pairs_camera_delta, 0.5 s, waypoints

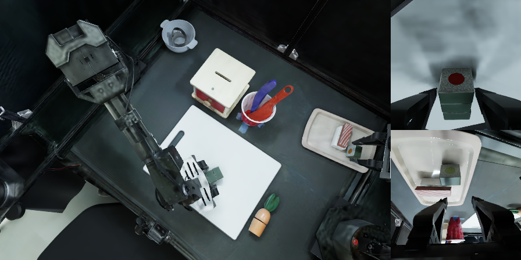R 474 65 627, -33 10 94, -35 91 -22, 46. L 45 147 656, 36 6 93, -41 -89 21, 51. Camera 703, -2 -24 -97

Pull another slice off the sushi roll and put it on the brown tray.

R: position x=-70 y=+7 z=-14 rotation rx=+0.0 ry=-2.7 rz=-11.9 grip=+12 | L: position x=+0 y=-1 z=+0 rotation rx=+0.1 ry=+0.0 rz=-0.1 grip=-41
